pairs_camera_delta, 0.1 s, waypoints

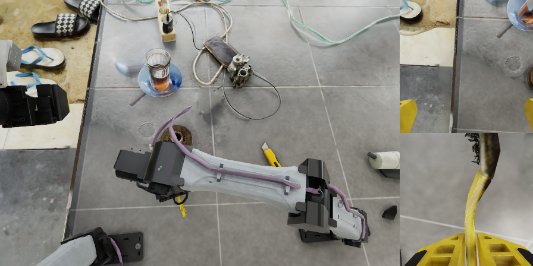R -65 144 598, -3 37 93, 94 -29 15, 10. L -310 -50 412, -8 -13 99, 99 -9 7, 94. Camera 685, 4 -36 -93

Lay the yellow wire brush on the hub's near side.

R: position x=-12 y=+6 z=+17 rotation rx=+1.7 ry=-2.7 rz=-0.9 grip=-10 | L: position x=+0 y=+0 z=+0 grip=+1
